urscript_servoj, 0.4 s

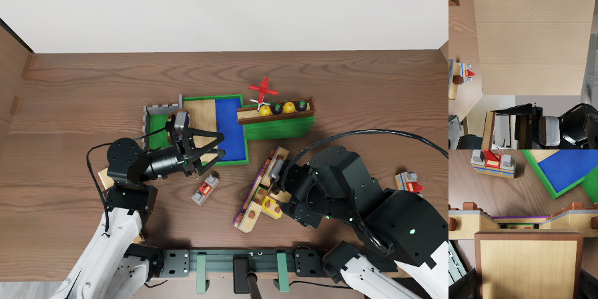R joints 38 56 65 -69 -8 -22, 163 -94 254, 31 41 -86, 87 -49 7, 63. L joints -10 61 29 33 65 -90, 251 56 305, 28 -96 1, 1 1 100, 89. Camera 60 37 806, 34 2 -94, 0 -100 -2
servoj([0.6665, 0.9708, 1.1340, -1.2115, -0.1447, -0.3846]) # right
rq_move(79) # right
servoj([-0.1807, 1.0699, 0.4988, 0.5674, 1.1257, -1.5737]) # left
rq_move(5) # left

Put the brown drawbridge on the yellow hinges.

servoj([0.6716, 1.1090, 0.9575, -1.1278, -0.1129, -0.3894]) # right
rq_move(116) # right
rq_move(4) # left
